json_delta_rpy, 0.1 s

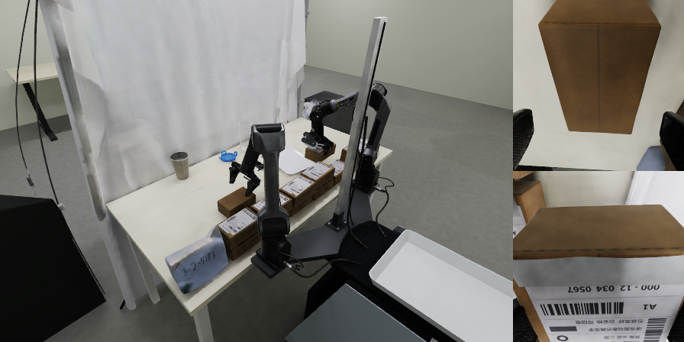R 251 -295 120, 0 -26 -96, 100 0 0, 78. L 307 173 105, 7 42 -91, -100 4 -6, 98. Camera -414 759 815, 60 -57 -56, -69 -73 0

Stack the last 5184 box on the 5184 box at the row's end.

{"right": {"rotation": {"roll": -0.1, "pitch": 0.0, "yaw": -0.3}, "grip": 0.67}, "left": {"rotation": {"roll": 0.1, "pitch": 0.1, "yaw": -0.1}, "grip": 1.00}}
